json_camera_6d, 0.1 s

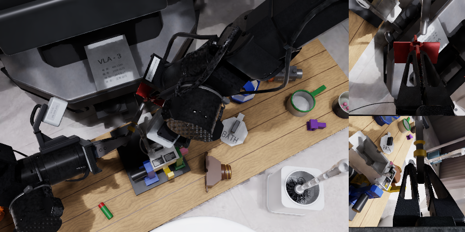R -90 40 578, 85 -32 42, 45 3 -89, 8. L -31 -38 579, -48 17 86, -82 -44 -37, 3. Camera 912, 0 -35 -94
{"right": {"position": [-0.090, 0.040, 0.578], "rotation": [-0.276, -0.946, -0.169, 0.454, 0.027, -0.891], "gripper": 0.008}, "left": {"position": [-0.031, -0.038, 0.579], "rotation": [-0.312, 0.884, -0.348, -0.819, -0.436, -0.373], "gripper": 0.003}}

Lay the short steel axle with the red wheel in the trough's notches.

{"right": {"position": [-0.086, 0.043, 0.581], "rotation": [-0.322, -0.939, -0.123, 0.421, -0.025, -0.907], "gripper": 0.000}, "left": {"position": [-0.033, -0.034, 0.580], "rotation": [-0.314, 0.884, -0.347, -0.816, -0.438, -0.378], "gripper": 0.000}}
